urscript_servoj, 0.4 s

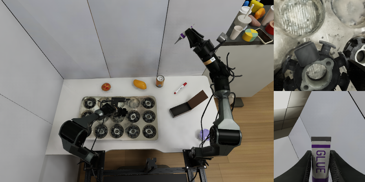R joints -7 86 -93 -58 -50 108, 411 -196 656, 61 61 50, 79 -42 -45, 24. L joints -30 93 -43 14 25 -36, 291 169 88, 31 -9 -95, -11 -99 6, 83. Camera -111 17 1082, 50 2 -87, -1 -100 -3
servoj([-0.1138, 1.5023, -1.6280, -1.0143, -0.8755, 1.8918]) # right
rq_move(195) # right
servoj([-0.5300, 1.6220, -0.7580, 0.2488, 0.4437, -0.6285]) # left
rq_move(44) # left

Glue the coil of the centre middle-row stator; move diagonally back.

rq_move(229) # right
servoj([-0.4927, 1.4181, -0.8419, -0.0726, 0.4329, -0.1149]) # left
rq_move(80) # left
